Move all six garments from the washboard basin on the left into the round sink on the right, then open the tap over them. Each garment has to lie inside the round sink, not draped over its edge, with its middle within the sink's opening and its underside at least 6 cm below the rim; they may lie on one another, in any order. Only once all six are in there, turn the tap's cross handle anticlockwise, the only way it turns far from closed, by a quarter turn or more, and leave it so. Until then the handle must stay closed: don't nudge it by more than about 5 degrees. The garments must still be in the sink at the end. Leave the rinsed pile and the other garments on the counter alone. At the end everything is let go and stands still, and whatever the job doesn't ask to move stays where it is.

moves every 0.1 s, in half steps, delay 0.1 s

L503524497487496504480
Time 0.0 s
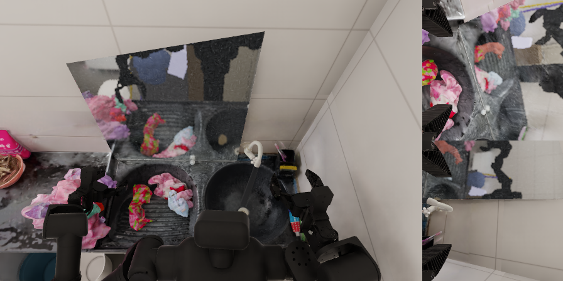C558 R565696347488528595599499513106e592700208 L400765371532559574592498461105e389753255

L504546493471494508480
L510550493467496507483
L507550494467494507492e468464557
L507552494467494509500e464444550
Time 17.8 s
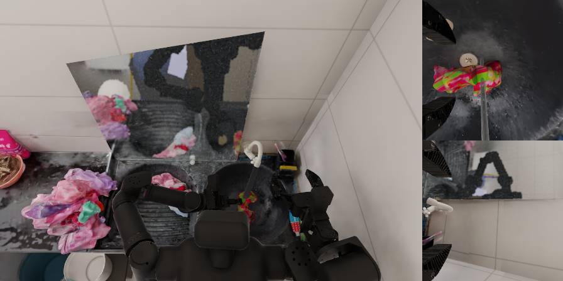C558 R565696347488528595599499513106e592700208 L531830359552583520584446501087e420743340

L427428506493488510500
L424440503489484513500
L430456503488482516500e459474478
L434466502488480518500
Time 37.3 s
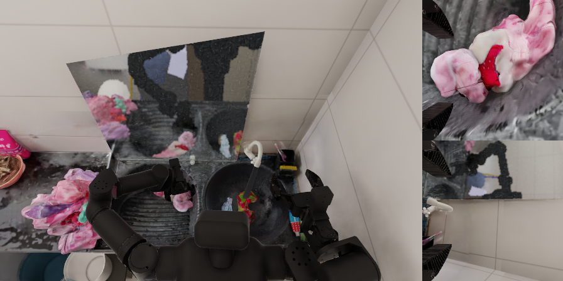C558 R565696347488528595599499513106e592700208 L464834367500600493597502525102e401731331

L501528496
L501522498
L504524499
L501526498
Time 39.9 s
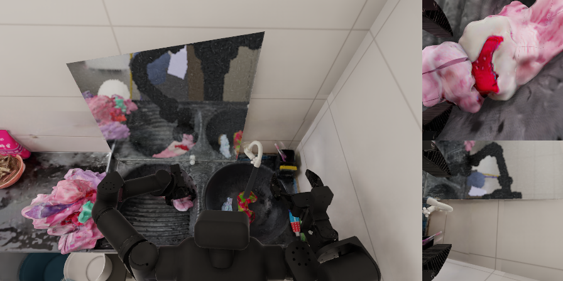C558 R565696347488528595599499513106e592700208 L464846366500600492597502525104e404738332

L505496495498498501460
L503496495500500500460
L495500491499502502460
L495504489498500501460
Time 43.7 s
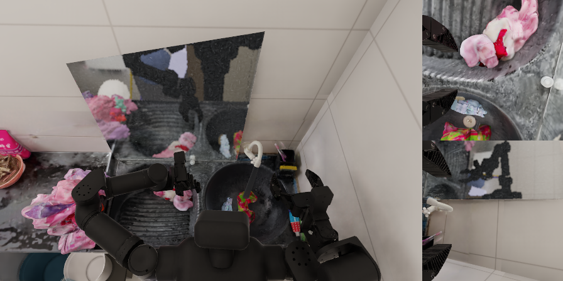C558 R565696347488528595599499513106e592700208 L477802364511599505598488518070e394723326

L472556510485478513516
L479546506490484509506
L481540505490486507500
L479544506488484510500
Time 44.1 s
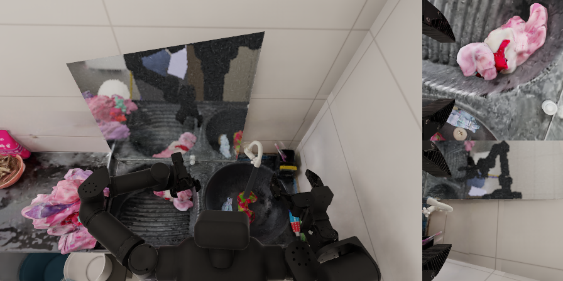C558 R565696347488528595599499513106e592700208 L472811366504600497595497531092e397726329

L477546506488484510500
L488528501493492504500
L488522501495492505500
L490524501495492505500
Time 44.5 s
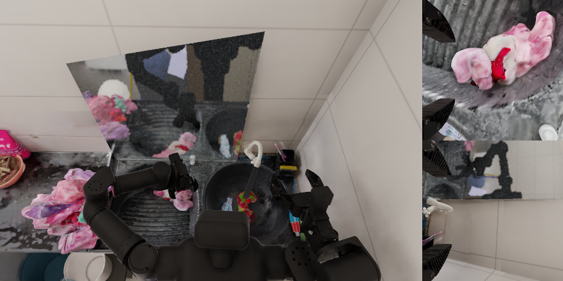C558 R565696347488528595599499513106e592700208 L469817368500600492592503539092e399728330

L490524501493492504500
L490520501495494504500
L492516502497494503500
L496514499497496503500
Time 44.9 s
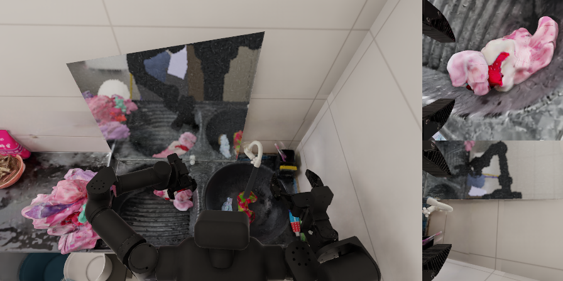C558 R565696347488528595599499513106e592700208 L467821368498599489590506543092e400729331

L496514499497496503500
L496514499497496503500
L494514500497496503500
L496512499
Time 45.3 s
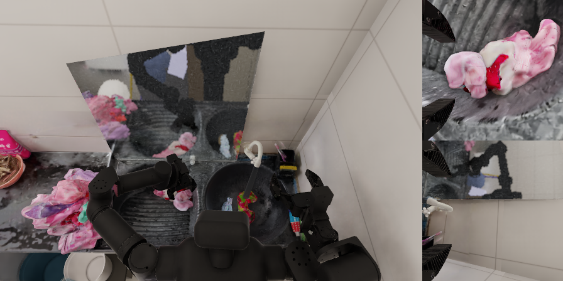C558 R565696347488528595599499513106e592700208 L466823369497599488589509545092e401730332

L498508499
L499504498
L499504498
L499504498
L499504498
hold
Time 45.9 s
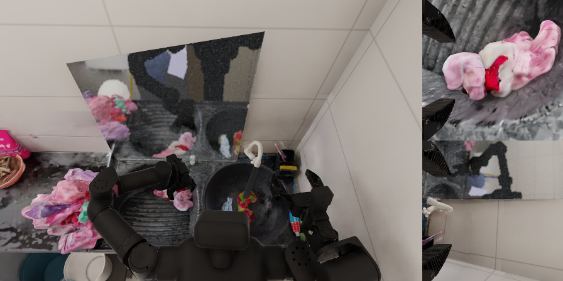C558 R565696347488528595599499513106e592700208 L465824369496599487588510546092e401730332

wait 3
L494530500498498494500
L488556501497496488500
L479564498495494491500
L483540499498494494500
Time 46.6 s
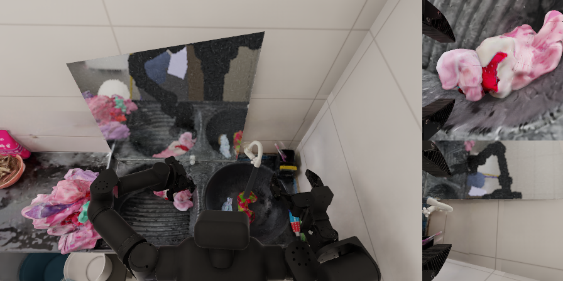C558 R565696347488528595599499513106e592700208 L464833369503599486588505547092e401733331

L491532496
L496532495e502528491
L498532492e504532493
L502524493
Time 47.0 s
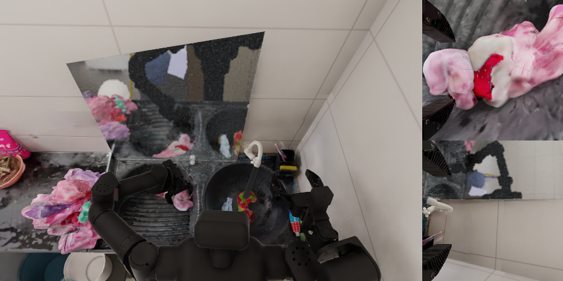C558 R565696347488528595599499513106e592700208 L463838368503599486588504548092e401737330

L501518498
L502516499
L499514498
L499512498
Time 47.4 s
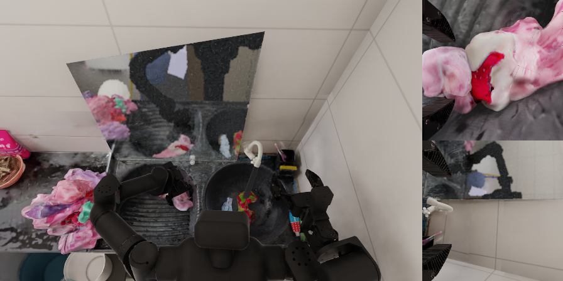C558 R565696347488528595599499513106e592700208 L463842367504599486588504548092e402740329

L499510498e502520493
L499512498e502522491
L499512496
L495510497
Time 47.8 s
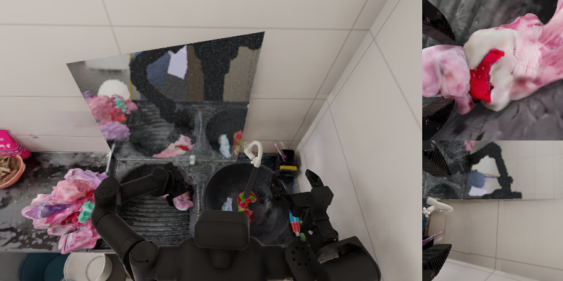C558 R565696347488528595599499513106e592700208 L464844368504599486588503548093e402742328

L495506497
L495506497
L495506497
L495506497
L493504496
L493504496
L495504497
L495506497
L493506496
L493504496
L493504496
L493504496
L495504497
L495504497499500502460
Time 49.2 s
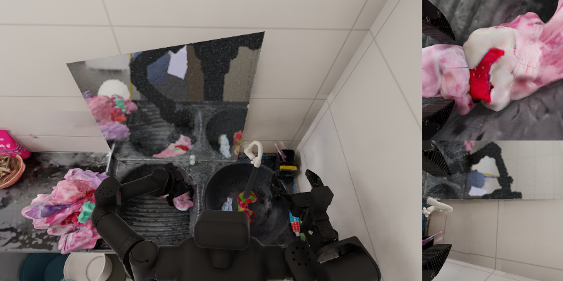C558 R565696347488528595599499513106e592700208 L464844368504599486588503548093e402743328

L493506496499500502460
L490508494499500502460
L484512488497498505460
L481514483495498505460
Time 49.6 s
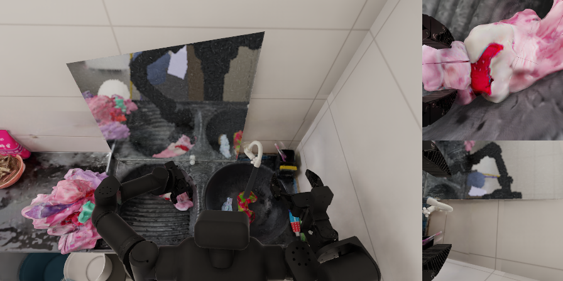C558 R565696347488528595599499513106e592700208 L466842370506599487588501547059e403742329

L478516479495498505460
L477516477493498506460
L476516475493500506462
L477516477494500508462
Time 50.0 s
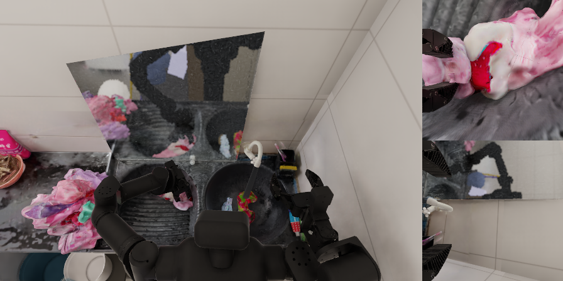C558 R565696347488528595599499513106e592700208 L467841370507599488588500548039e403742329

L477516477494500508462
L477516477493500506490
L477516477493500506490
L477516477493500506490
L477516477493500506490
L477516477493500506490
L477516477493500506490
L477516477493500506490
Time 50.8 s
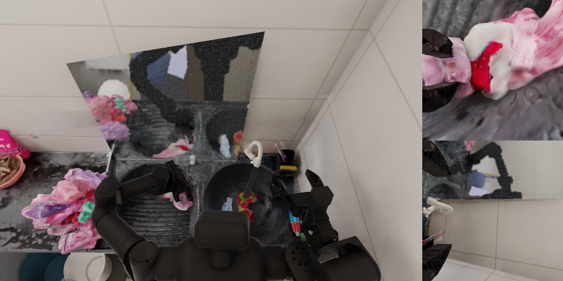C558 R565696347488528595599499513106e592700208 L466841370507599488588500548039e403742329

L477516477493500506490
L477516477493500506490
L477516477493500506490
L477516477494500508490
L477516477494500508490
L477516477493500506490
L477516477493500506490
L477516477493500506490
L477516477493500506490
L477516477493500506490
L477516477493500506490
L477512477493500506490
L477508477493500506490
L477506477493500506490
L478504479494500508490
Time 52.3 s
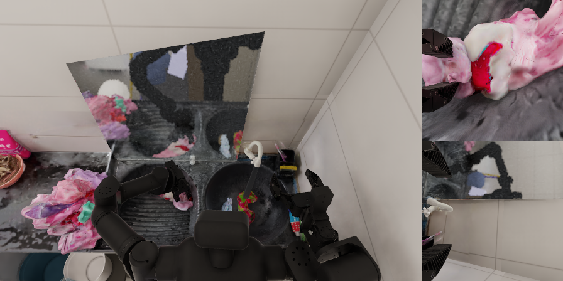C558 R565696347488528595599499513106e592700208 L466841370506599488588500548039e402742328

L479484483495500505490
L482466488495500504490
L491442496500504500490
L504422505506508498490
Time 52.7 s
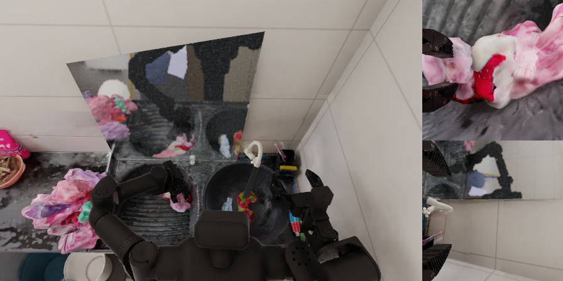C558 R565696347488528595599499513106e592700208 L463835367504599485588504547039e399739327

L510406506509512495490
L513402503513516494490
L520404497515518494490
L529408492514520492490
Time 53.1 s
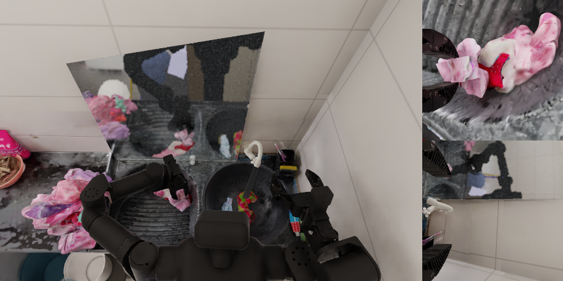C558 R565696347488528595599499513106e592700208 L466817367506600492593498537039e395732325

L534420488516524489490
L536430488520526490490
L541438484520528490490
L547440483520530488490
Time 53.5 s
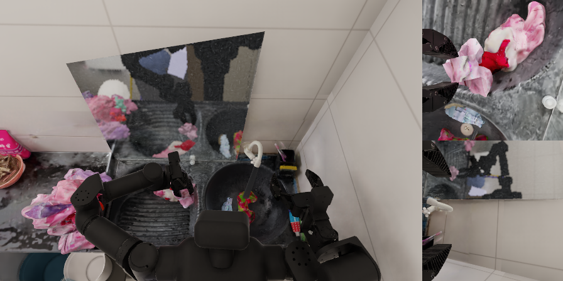C558 R565696347488528595599499513106e592700208 L472804364511599501597489521039e392728323

L549440482520528490490e496468501
L548440480520528490490e499466502
L528462488511516495490
L506486498
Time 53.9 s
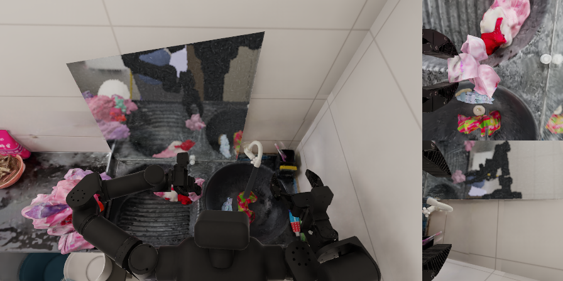C558 R565696347488528595599499513106e592700208 L482793360519598510598480500039e391723323

L499496502
hold
hold
hold
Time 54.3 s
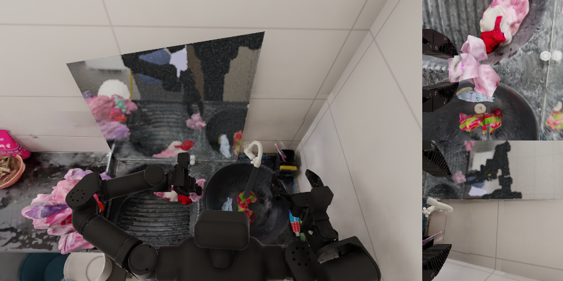C558 R565696347488528595599499513106e592700208 L482793360520597511598480499039e391723323

hold
hold
hold
hold
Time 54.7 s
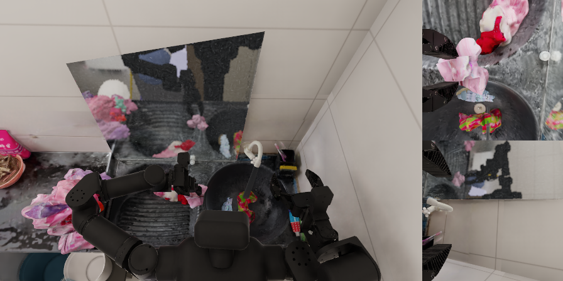C558 R565696347488528595599499513106e592700208 L482792360520597511598480499038e391723323

hold
hold
hold
hold
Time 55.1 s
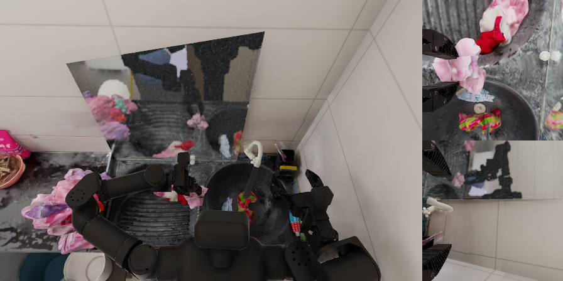C558 R565696347488528595599499513106e592700208 L482792360520597511598480499038e391723323

hold
hold
hold
hold
